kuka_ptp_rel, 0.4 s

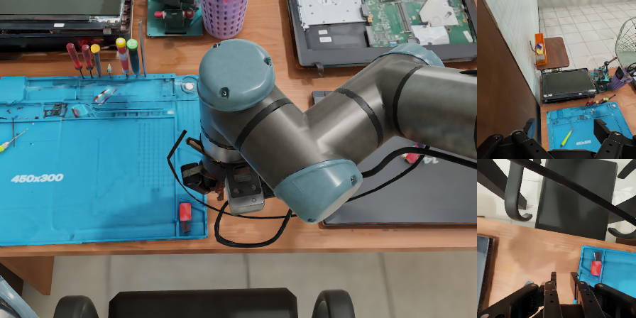R joints 128 -78 120 -132 -91 28, 304 -4 61, 1 0 -100, -16 99 0, 25. L joints -48 -50 -109 -85 66 -137, 378 413 459, 55 -4 -83, -12 -99 -3, 88. Camera -11 22 835, 42 -5 -90, -3 -100 4

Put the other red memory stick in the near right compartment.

R: PTP_REL {A1 -7.79, A2 -5.94, A3 8.41, A4 -6.42, A5 -1.97, A6 -39.62}
R: GRIP(24.7)
